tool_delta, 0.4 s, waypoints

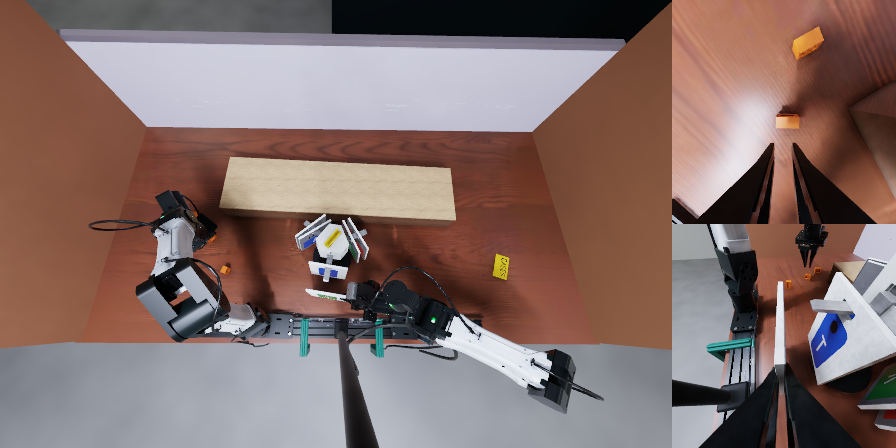R 36 764 55, -87 48 14, 16 0 99, 7. L -414 823 251, -20 97 15, 59 -1 81, 17. Camera 896, 1 94 34, 100 -1 0

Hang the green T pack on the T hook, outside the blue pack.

R516515498498506500493 L500500500500500500499
